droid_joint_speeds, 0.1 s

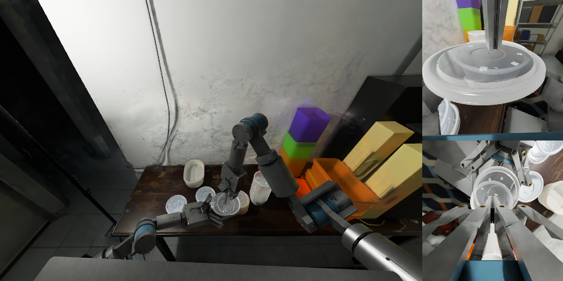R joints 158 -103 -119 -71 34 130 -80, 383 -44 233, 1 7 -100, 80 60 5, 0. L joints -81 -80 140 -113 -31 30 32, 393 -65 179, 38 -89 -27, -92 -39 0, 85. Torso joints 138. Base. Camera 49 -2 813, 80 5 -60, 4 -100 -2

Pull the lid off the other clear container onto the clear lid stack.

[0.01, 0.08, -0.01, -0.02, 0.00, 0.06, -0.04, 1.00, -0.01, -0.01, 0.00, 0.00, 0.00, -0.01, 0.00, 0.20, 0.000, 0.000, 0.000, 0.00]
